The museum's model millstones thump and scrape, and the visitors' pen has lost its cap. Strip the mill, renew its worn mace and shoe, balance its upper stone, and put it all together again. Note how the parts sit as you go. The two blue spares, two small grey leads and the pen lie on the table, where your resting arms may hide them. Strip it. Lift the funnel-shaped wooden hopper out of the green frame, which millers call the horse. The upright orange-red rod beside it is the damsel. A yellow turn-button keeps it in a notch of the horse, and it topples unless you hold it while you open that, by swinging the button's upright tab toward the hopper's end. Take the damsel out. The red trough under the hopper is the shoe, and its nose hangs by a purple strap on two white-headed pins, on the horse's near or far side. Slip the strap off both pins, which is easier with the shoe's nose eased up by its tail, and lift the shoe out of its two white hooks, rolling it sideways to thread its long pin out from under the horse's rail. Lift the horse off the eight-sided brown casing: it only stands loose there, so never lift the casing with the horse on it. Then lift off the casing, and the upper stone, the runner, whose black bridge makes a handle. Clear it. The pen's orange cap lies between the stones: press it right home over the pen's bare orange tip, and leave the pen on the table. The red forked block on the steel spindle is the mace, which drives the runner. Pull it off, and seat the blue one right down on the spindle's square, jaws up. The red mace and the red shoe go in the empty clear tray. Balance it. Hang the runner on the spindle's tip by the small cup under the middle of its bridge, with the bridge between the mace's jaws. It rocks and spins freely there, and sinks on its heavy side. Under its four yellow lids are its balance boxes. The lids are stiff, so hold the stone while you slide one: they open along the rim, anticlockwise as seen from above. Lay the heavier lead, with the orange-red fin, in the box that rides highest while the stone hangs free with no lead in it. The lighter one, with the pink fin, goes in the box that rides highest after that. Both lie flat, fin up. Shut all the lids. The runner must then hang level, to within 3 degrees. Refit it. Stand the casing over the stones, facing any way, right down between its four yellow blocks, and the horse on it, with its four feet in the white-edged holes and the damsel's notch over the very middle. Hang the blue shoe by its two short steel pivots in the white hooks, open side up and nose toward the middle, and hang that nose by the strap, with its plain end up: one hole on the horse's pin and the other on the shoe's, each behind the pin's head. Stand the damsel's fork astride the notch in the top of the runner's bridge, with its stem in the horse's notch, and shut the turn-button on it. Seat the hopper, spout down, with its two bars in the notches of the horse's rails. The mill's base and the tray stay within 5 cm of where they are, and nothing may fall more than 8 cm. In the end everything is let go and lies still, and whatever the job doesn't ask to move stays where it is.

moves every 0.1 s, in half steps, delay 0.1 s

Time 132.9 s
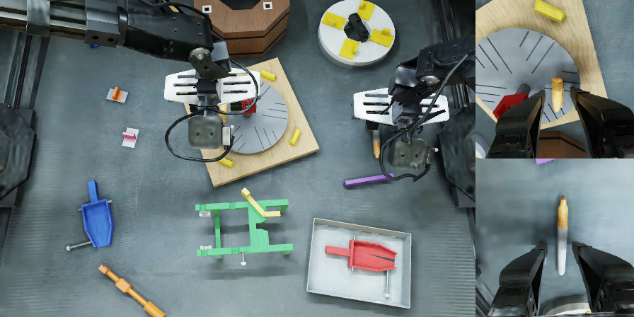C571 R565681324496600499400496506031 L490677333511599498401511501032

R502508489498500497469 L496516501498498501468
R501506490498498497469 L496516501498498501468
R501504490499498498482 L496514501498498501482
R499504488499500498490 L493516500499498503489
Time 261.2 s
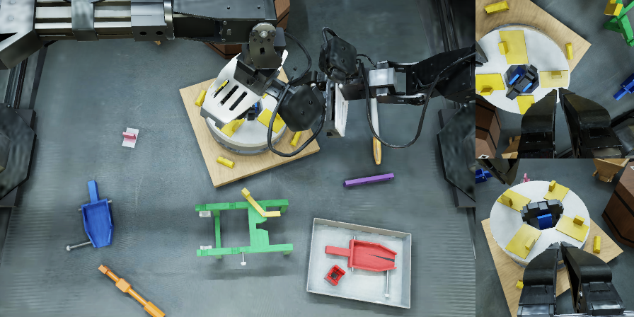C571 R517663333412543517519499598001 L492656317488599491443486419001

R516530506499504491500 L497512499
R517532503498502489500 L497510499
R515528504497502492500 L497510499
R514526503497502492500 L497512499
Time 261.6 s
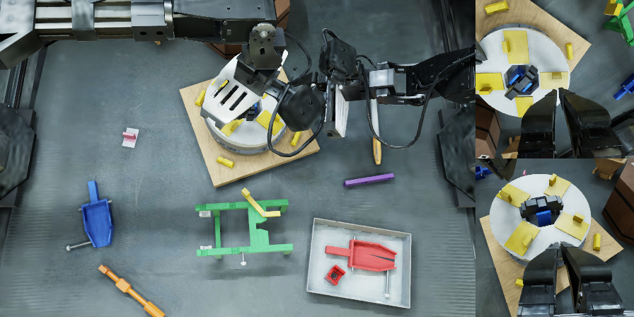C571 R517664333412544518519498598001 L492656317488599491443486419001

R515528504497504492500 L497510499
R512526504497504492500 L497510499
R515528504497504492500 L497510499
R512526504497504492500 L496510498
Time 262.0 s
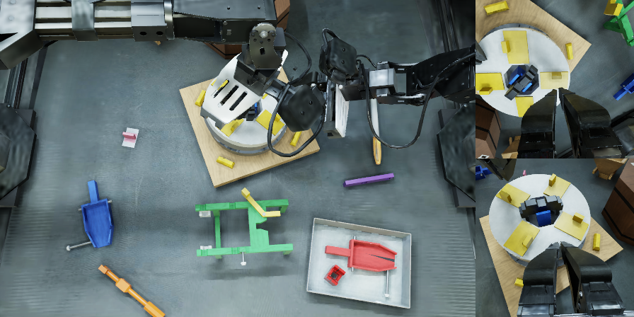C571 R517664333412544518519498598001 L492656317488599491443486419001

R514528503497502492500 L496510498
R514526503497502492500 L496512498
R512526504497502492500 L497512499
R514526503497502492500 L497510499
R512526504497504492500 L497510499
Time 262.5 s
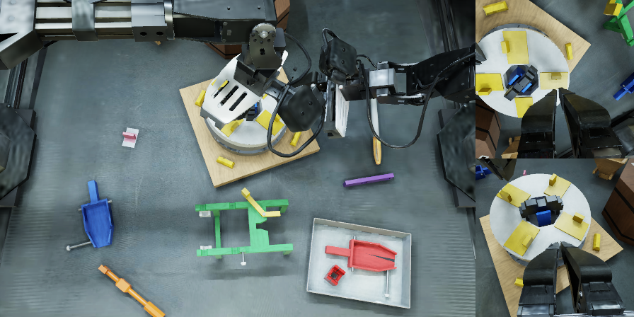C571 R517664333412544517519498598001 L492656317488599491443486419001

R512526504497504492500 L497510499
R514526503497504492500 L497508499
R514528503497502492500 L497508499
R513526501497502492500 L499508498
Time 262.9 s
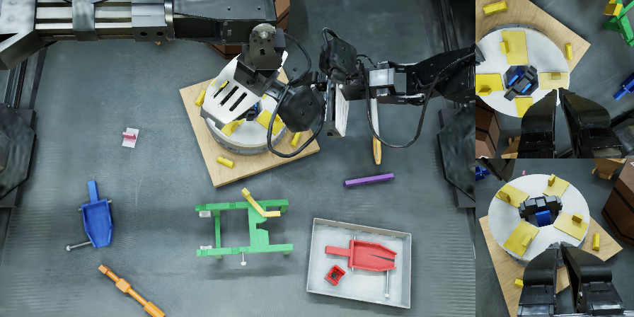C571 R517664334412544518519498598001 L492657317488599491443485419001

R513526501497502492500 L497510499
R513526501497502492500 L498508501
R514526503497502492500 L498506501
R514528503497502492500 L498506501
R513526501497502492500 L499504503
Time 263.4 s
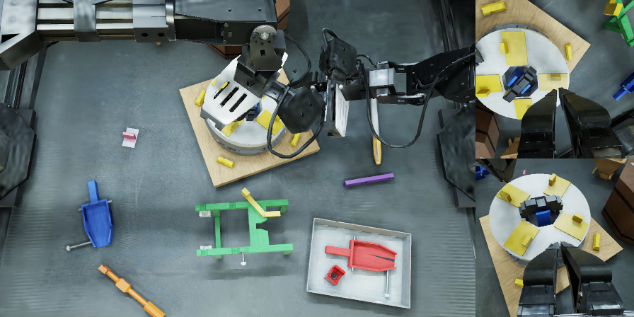C571 R517664334412544518519498598001 L492657317487599490443485419001

R514526503497504492500
R513526501497504492500
R513526501497502492500
R514528500499502491500
R514528500499502491500
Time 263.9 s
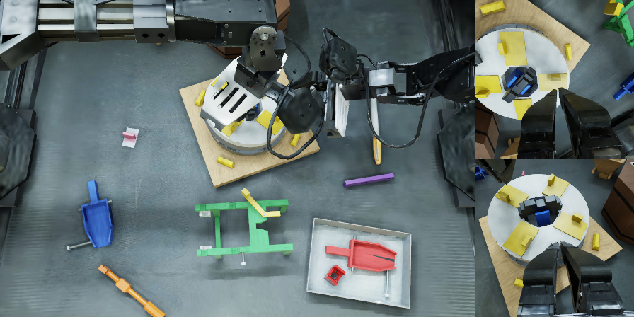C571 R517664334412544518519499598001 L492657317487599490443485419001

R513526501497502492500
R514528500497502492500
R513526501497502492500
R513528501497502492500
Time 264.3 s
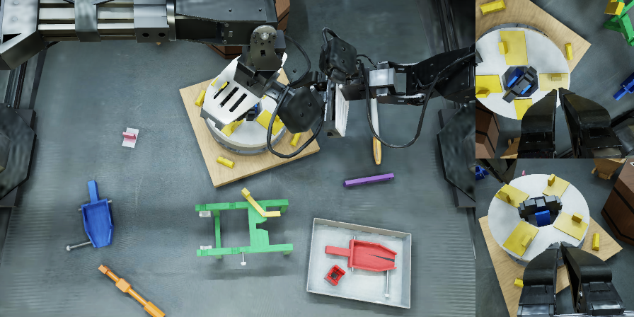C571 R517664334412544518519498598001 L492658317487599490443484419001

R513528501497502492500
R514526500497502492500 L498504504503504498500
R513526501497502492500 L496510508505508497500
R513526501497502492500 L494516506504506495500
R513526501497502492500 L494516502
R513526501497502492500 L497504499
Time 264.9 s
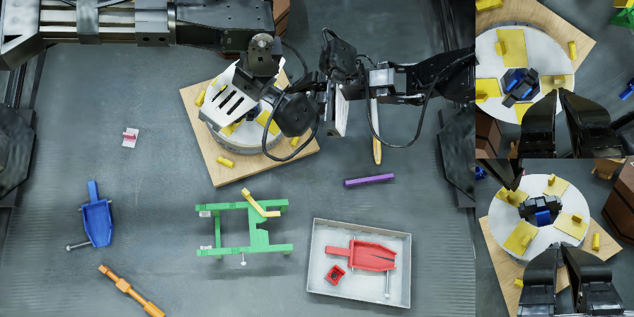C571 R517664334412544518519498598001 L491662318486599492441485421001

R514528500497502492500 L500492500
R513528501497502492500 L512490489
R514528503497502492500 L523494480499500496500
R514526503497502492500 L529496476
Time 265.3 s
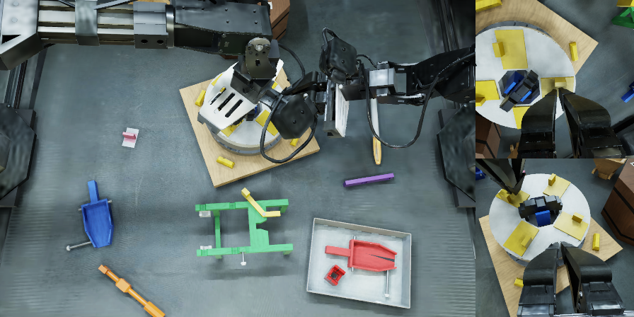C571 R517664334412544518519498598001 L491663318488599492441486421001

R516528502497502492500 L531498470497500495500
R513526501497502492500 L531498467498500494500
R513526501497502492500 L533496466497500492500
R513526501497502492500 L533496463497500492500
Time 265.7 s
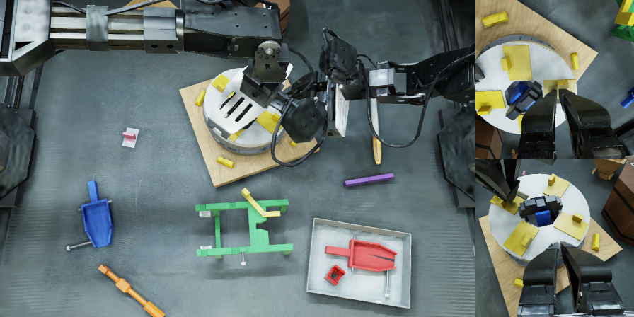C571 R517664334412544518519498598001 L495663316489599491441486420001

R513528501497502492500 L533498463498500494500
R513528501497502492500 L524496472
R513526501497502492500 L517494479
R513526498497502492500 L505478489
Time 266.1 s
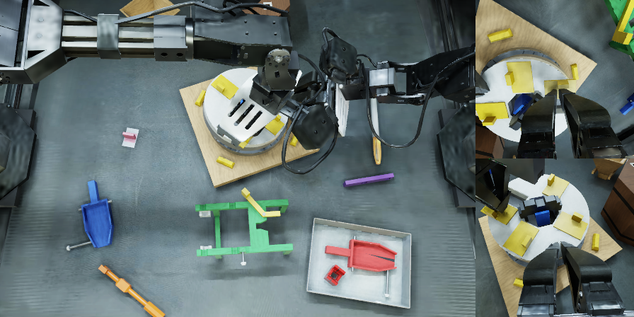C571 R517664334412544518519498598001 L498664313491599490441486420001

R513526498497502492500 L500460500501502497500
R513526501497502492500 L476446504502496496525
R513528501497502492500 L452438503506488494525
R513526501497502492500 L457446504504488492514
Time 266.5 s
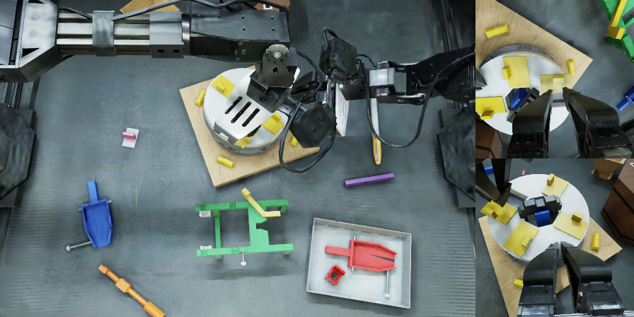C571 R517664334412544518519498598001 L496660313490599490442486420018

R513526498497502492500 L448460508504484492500
R513526498497502492500 L434474513504482492500
R513526501497502492500 L422474513506478491500
R513526501497502492500 L420484513508478490500
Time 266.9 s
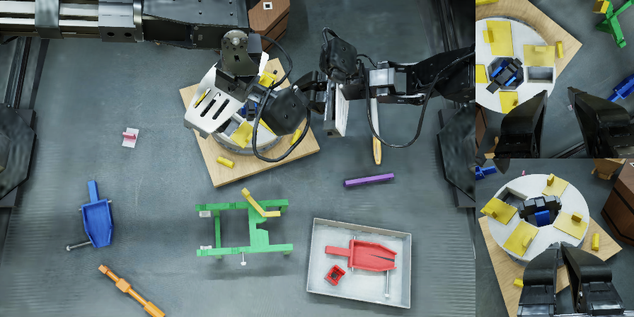C571 R517664334412544518519498598001 L486655314493599491449489415025

R513526501497502492500 L418496511506478491500
R513526498497502492500 L418504511506478491500
R513526501497502492500 L421518512506478491500
R513526501497502492500 L424530512507480493500
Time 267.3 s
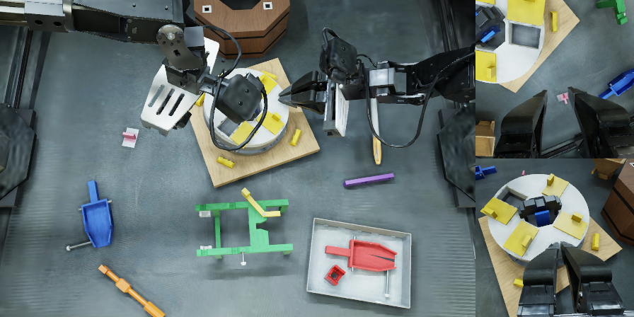C571 R517664334412544518519498598001 L472656315499600494460494408025

R513526501497502492500 L426540511506480494500
R513526501497502492500 L452528508504488495500
R513526498497502492500 L455532508504488495500
R513526498497502492500 L449544510505486497500
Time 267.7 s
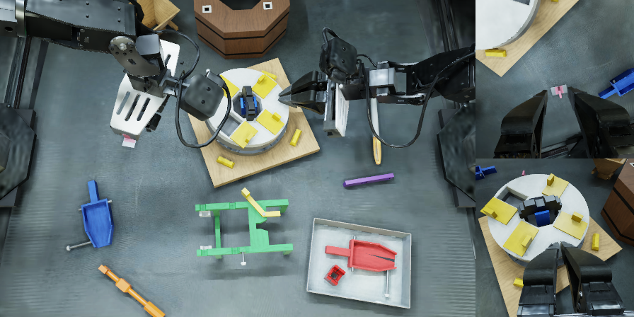C571 R517664334412544518519498598001 L461661316503600496469497405025

R512526499497502492500 L445548511505484497500
R513528501497502492500 L460538508503488498500
R513526501497502492500 L466532506503490498500
R514526500497502492500 L467530505502492496500
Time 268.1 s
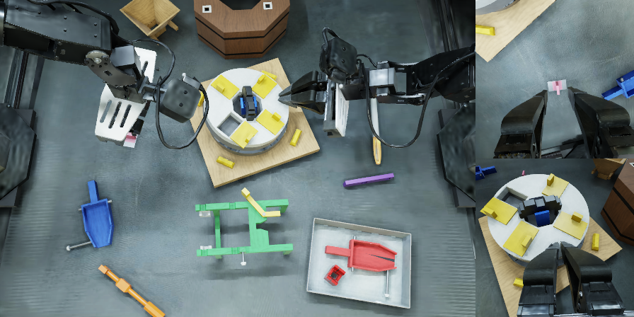C571 R517664334412544518519498598001 L454668317505600498476499403025

R513526501497502492500 L468528507502492496500
R513526501497502492500 L473524506502492499500
R513528498497502492500 L478520503502494499500
R514528500497502492500 L482516502502494499500
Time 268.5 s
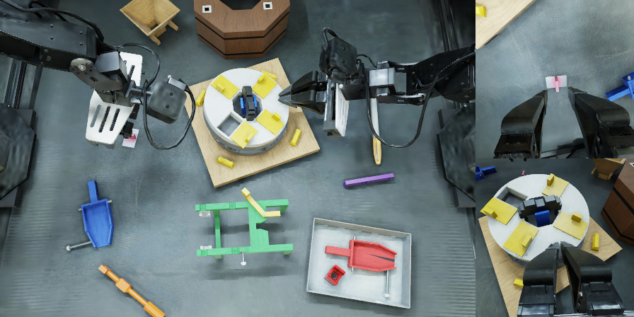C571 R517664334412544518519498598001 L449672317507600499479500402025

R513526498497502492500 L482516502
R514528500496502491500 L483516504
R514528500497502492500 L483516504503496501500
R513526501497502492500 L485516503
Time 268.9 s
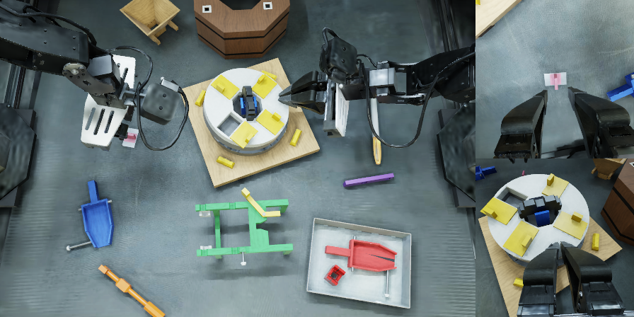C571 R517664334412544518519498598001 L447674318508600500481501402025

R512528499499502491500 L489510502
R513526498497502492500 L494508502
R513526501497502492500 L496504501
R513526501497502492500 L496504501
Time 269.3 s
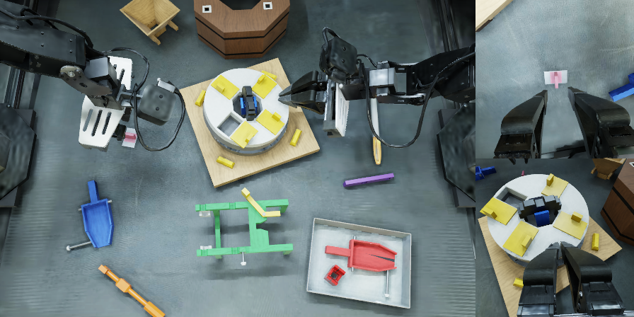C571 R517664334412544518519498598001 L446675318508600500482502402025

R513526501497502492500 L497504502
R513528498497502492500 L496506501
R512526499497502492500 L496506501
R513526501497502492500 L498504501
R514526500497502492500 L497504502
R513526501497502492500 L497506502
R513526498497502492500 L497506499
R513526498497502492500 L498506501
R513526498497502492500 L497504502
R512528499497502492500 L498504501
R513526501497502492500 L497506499
R513526501497502492500 L498504501
R513526501499502491500 L497504502
R514526500497502492500 L497506502
R514526500497502492500 L498504501
R513528501497502492500 L498504501
R512526499497502492500 L497504502
R514526500497502492500 L497506502
R513526501499502491500 L498504501
R513528501499502491500 L497506502
R513528498497502492500 L497506499
R513528498497502492500 L497526499
R513526501497502492500 L496548498
R513526501497502492500 L495558496
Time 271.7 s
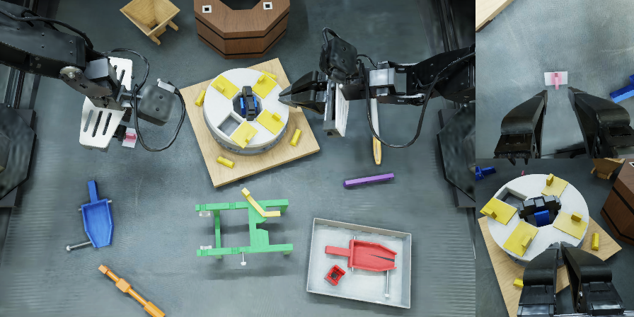C571 R517664334412544518520498598001 L446677318508600500482502402025

R513528498497500492500 L495554496
R512528499497500492500 L494536499
R513528498497502492500 L496520498
R513526498499502491500 L493512497501498502474
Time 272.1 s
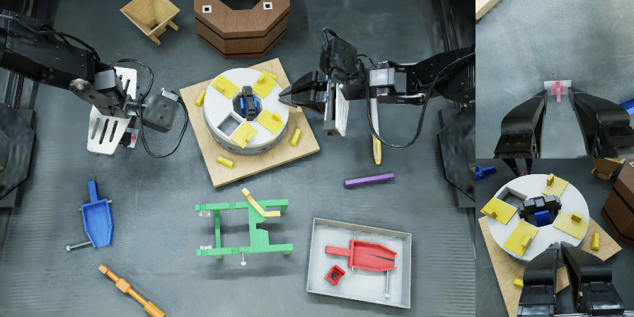C571 R517664334412544518519498598001 L446683318509600501483502402025

R514526500497502492500 L493510497501498502474
R513526501497502492500 L493508497499500503487
R512526499499502491500 L493508497
R512526499499502491500 L493508497
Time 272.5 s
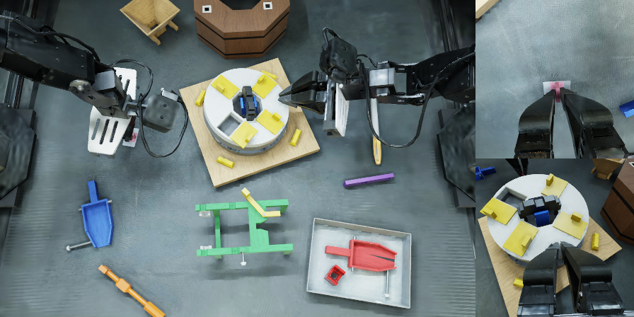C571 R517664334412544518520499598001 L446684318509600501484502401004

R514528500497502492500 L493508497
R514528500497500492500 L493508497
R512526499497500492500 L493508497
R512528499497502492500 L501474497
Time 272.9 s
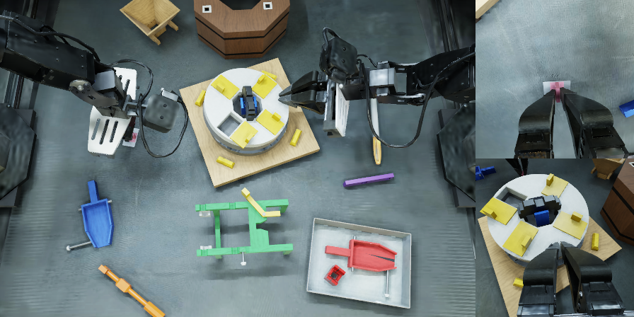C571 R517664334412544518519498598001 L446684318509600501484502401004

R512526499497502492500 L509440499501502502497
R512526499497502492500 L546418501501510502497
R514526500497502492500 L578416498498520504497
R512526499497502492500 L598422495496528505497
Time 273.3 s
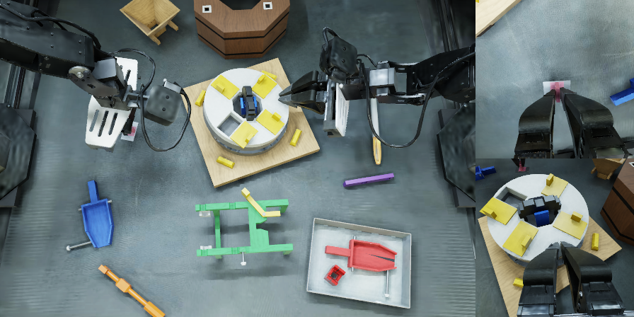C571 R517664334412544518519498598001 L449674318506600500481501402004

R513526501497502492500 L604428493494528509497
R513526501497502492500 L605430492494528509497
R512526499497502492500 L607430491495528511497
R512526499497502492500 L610432492496528508497
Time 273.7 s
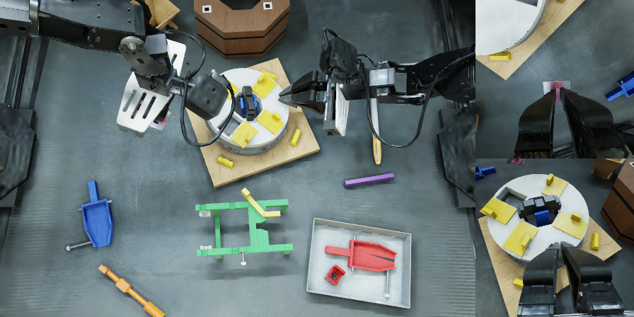C571 R517664334412544518519498598001 L465662318500600496464497407004

R512528499497502492500 L610432492496528508497
R513526501497502492500 L601452493496526508497
R513526501497502492500 L585472491496524505497
R513526501497502492500 L571486491496518505497
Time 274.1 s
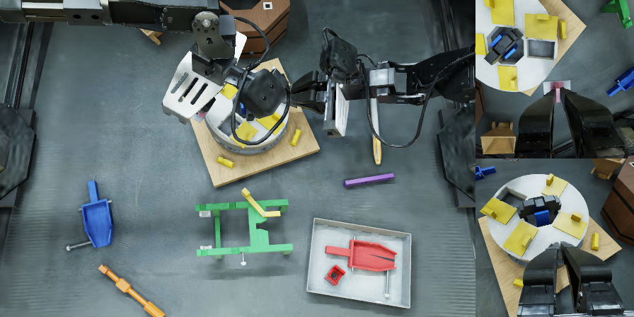C571 R517664334412544518519498598001 L482652319493600494450491414004

R512526499497502492500 L557488491498514501497
R513528498497502492500 L538500492498510501497
R513528498497502492500 L524510493499506498497
R512526499499502491500 L516514494499504498497
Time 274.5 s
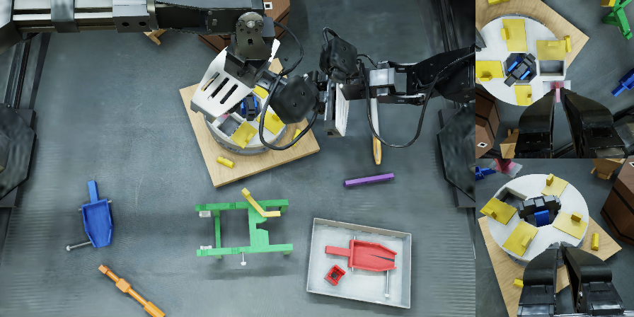C571 R517664334412544518520498598001 L490653318490599493444488418004

R513526501497502492500 L516510494
R512526499497502492500 L514508496501504497497
R513526501499502491500 L514506496
R513528498499500491500 L514506496
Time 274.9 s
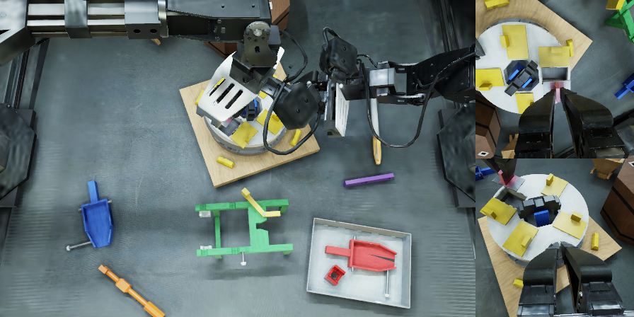C571 R517664334412544518520499598001 L491656318489599492443487419004

R512528499497502492500 L513506494
R514528500496502491500 L511502495501504497497
R513526498497502492500 L510494493
R512528499499500491500 L508490494
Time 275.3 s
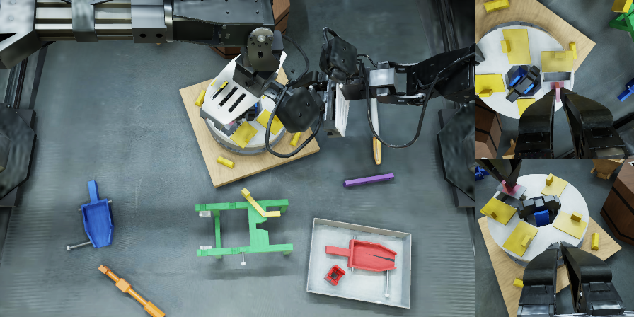C571 R517664334412544518520499598001 L492659318488599492442487419004

R512528499499502491500 L507490496
R513526498497502492500 L507488493
R514526500497502492500 L507490493
R514528500497502492500 L507490496
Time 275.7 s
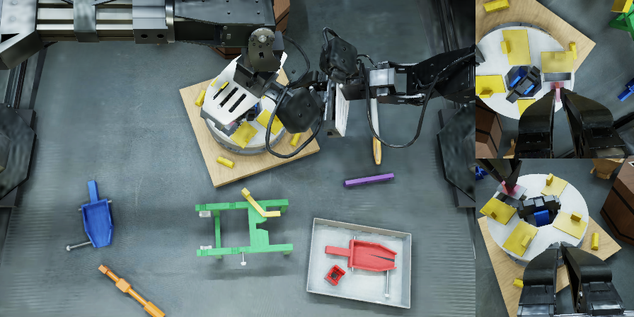C571 R517664334412544519520498598001 L492659318488599492442487420004

R512526499497500492500 L507488496
R512528499499500491500 L507490493
R512528499497500492500 L507492496
R513528498497502492500 L507490496
R513526498497502492500 L507490496
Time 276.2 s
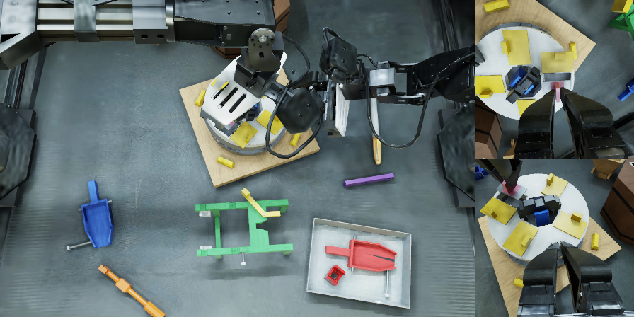C571 R517664334412544518519498598001 L492659318488599492442487420004

R513526501497502492500 L507488496
R512528499497502492500 L507488493
R512526499497502492500 L507490496
R512526499499502491500 L507490496
R512524499497502492500 L508490494
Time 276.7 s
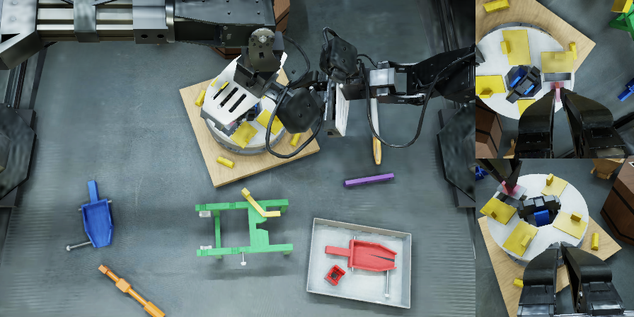C571 R517664334412544518520499598001 L492659318488599492442487420004

R513528498497502492500 L506490494
R514528500499500491500 L507490496
R512526499497500492500 L506490494
R512526499497502492500 L507490493
R512526499497502492500 L507490496
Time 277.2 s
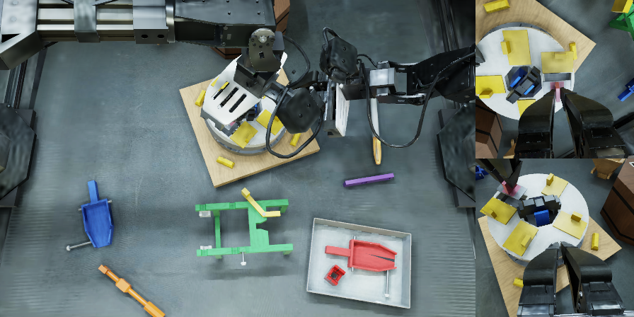C571 R517664334412544518520498598001 L492659318488599492442487420004

R513528501497502492500 L507490496
R512526499497502492500 L507490496
R513526501499502491500 L507490493
R514526500499502491500 L507490496
R513526498497502492500 L507490496
R513528498497502492500 L505490497
R512528499497502492500 L505490497
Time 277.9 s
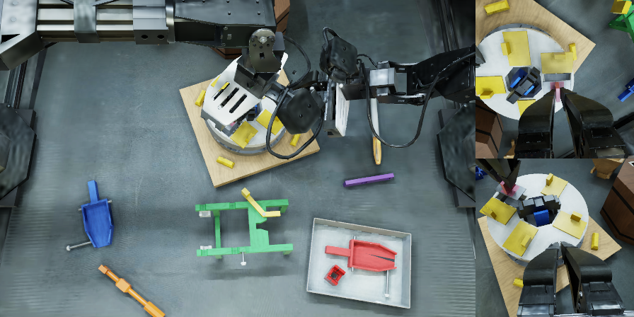C571 R518664334412544518520499598001 L492659318488599492442487420004

R512528499499502491500 L505490497
R512526499497502492500 L499498496
R512524499497502492500 L499502491499502498497
R513524501497500492500 L497506492
R512526499497500492500 L496504491
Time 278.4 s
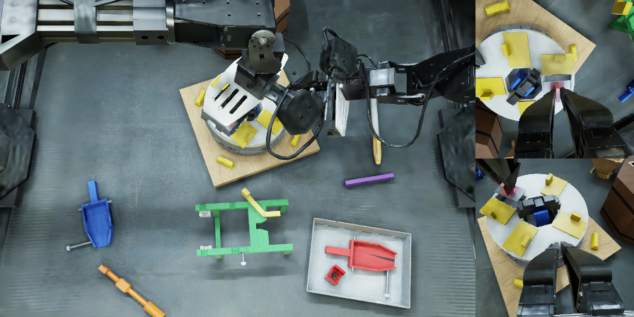C571 R518664334412544519520498598001 L492659318489599492442487420004

R513528498497502492500 L497506492
R512528499497502492500 L497506492
R512526499497502492500 L496506493
R512526499497502492500 L497508495
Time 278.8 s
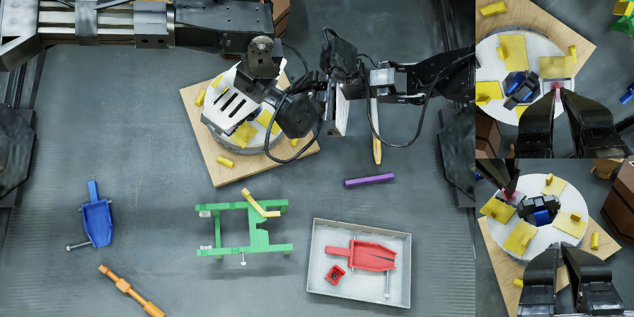C571 R518664334412544518520499598001 L492661317489599492441487420004

R513526501499502491500 L496508493
R513526498499502491500 L496508493
R512526499497500492500 L497506495
R512528499497500492500 L497506495
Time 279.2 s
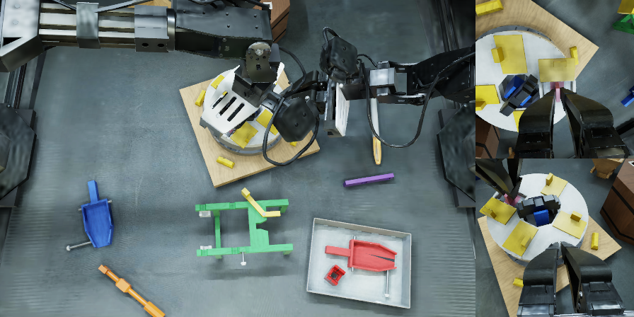C571 R518664334412544518520499598001 L491664317489599492442487420004

R512526499497502492500 L497506495
R512526499497502492500 L496504493
R512526499497502492500 L498500494
R512528499499502491500 L499496496
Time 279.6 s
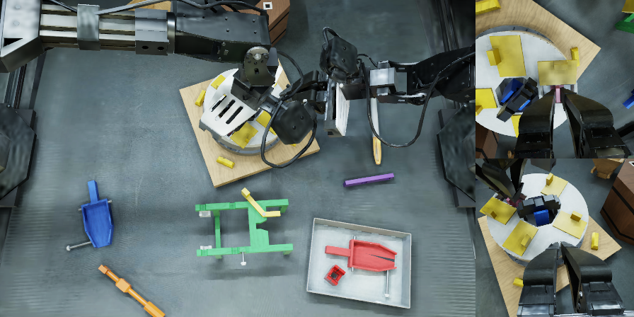C571 R518664334412544518520499598001 L491666317489599492442487420004

R512528499499502491500 L499492496
R512526499497502492500 L498494494
R513528498497502492500 L498494494
R512526499497500492500 L499494496
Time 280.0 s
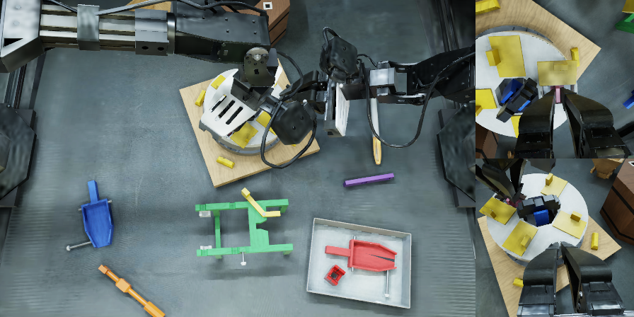C571 R518664334412544519520498598001 L491666317489599492442487420004

R512526499497502492500 L499492496
R513526498497502492500 L499494496
R512526499497502492500 L501492497
R512524499497502492500 L501492497
R512526499497500492500 L501492497
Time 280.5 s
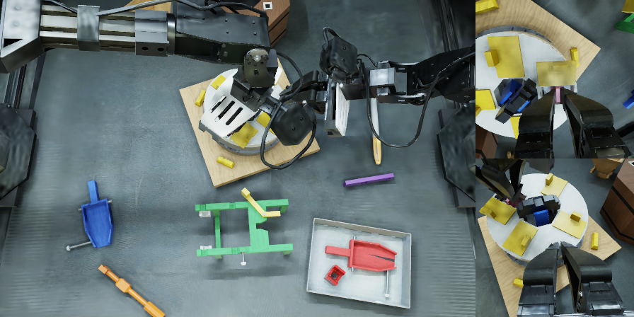C571 R518664334412544518520499598001 L491666317488599492441487420004

R513528498499500491500 L501492494
R512528499499502491500 L501492494
R512526499497502492500 L499492496
R512526499497502492500 L501492497
R512526499497500492500 L501492497
